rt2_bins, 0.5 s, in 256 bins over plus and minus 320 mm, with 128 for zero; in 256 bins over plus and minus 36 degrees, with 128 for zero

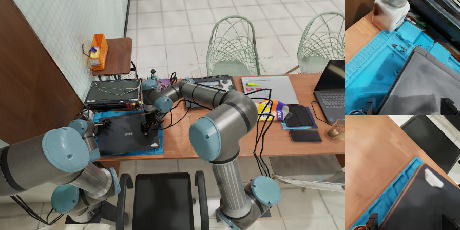R 363 74 50, -36 3 -93, -64 72 27, 88. L 389 359 55, 44 -3 -90, 58 -76 31, 88. Camera -165 -41 1070, 53 0 -85, -3 -100 -2

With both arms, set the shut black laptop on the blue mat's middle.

0 129 131 127 128 128 128 0 129 131 127 128 128 128 0
